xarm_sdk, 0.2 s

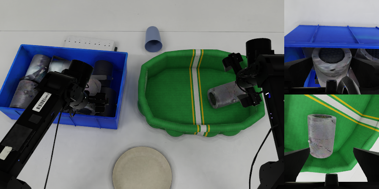R 434 -293 136, 40 7 -91, 83 40 40, 88. L 363 191 107, 31 0 -95, 5 100 1, 76. Camera -33 -5 862, 50 1 -86, 1 -100 -1
right.set_servo_cartesian([434.3, -293.5, 135.9, 156.6, 6.0, 112.9])
right.set_gripper_position(850)
left.set_servo_cartesian([363.1, 191.5, 107.4, 179.1, 17.8, 176.6])
left.set_gripper_position(736)

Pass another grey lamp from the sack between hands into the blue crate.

right.set_servo_cartesian([429.9, -301.8, 125.4, 161.2, 7.1, 111.5])
left.set_servo_cartesian([365.2, 189.9, 109.3, 180.1, 18.9, 176.4])
left.set_gripper_position(344)
